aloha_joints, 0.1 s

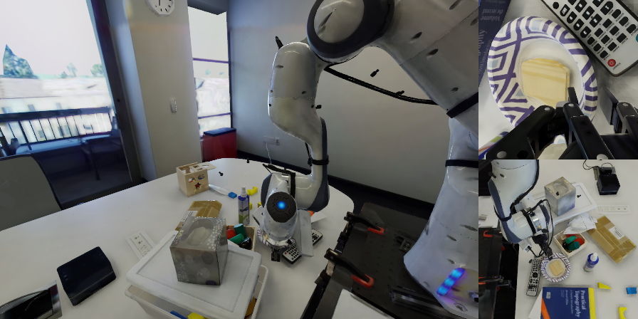R joints 13 45 -2 -133 -106 151 86, 410 20 32, 25 -44 -86, -42 75 -51, 30. Camera 148 523 591, 60 -71 -36, -77 -64 -2
[0.225, 0.778, -0.042, -2.321, -1.846, 2.642, 1.498, 0.34]

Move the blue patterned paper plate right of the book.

[0.214, 0.782, -0.043, -2.318, -1.849, 2.657, 1.493, 0.34]
